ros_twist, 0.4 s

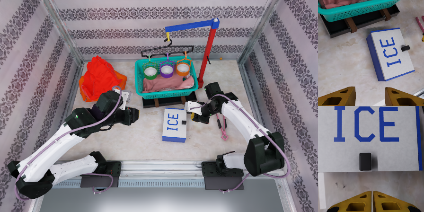R 232 -163 135, 10 50 -86, 99 -11 5, 0. L 183 116 283, 50 -49 -71, -36 -87 35, 26. Camera -164 -4 945, 50 2 -87, 0 -100 -2

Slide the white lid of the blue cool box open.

right_twist: {linear: {x: 0.000, y: 0.000, z: -0.001}, angular: {x: 0.01, y: -0.01, z: 0.00}}
right_gripper: {position: 0.000}
left_twist: {linear: {x: -0.001, y: 0.000, z: 0.000}, angular: {x: 0.01, y: 0.01, z: 0.00}}
left_gripper: {position: 0.026}
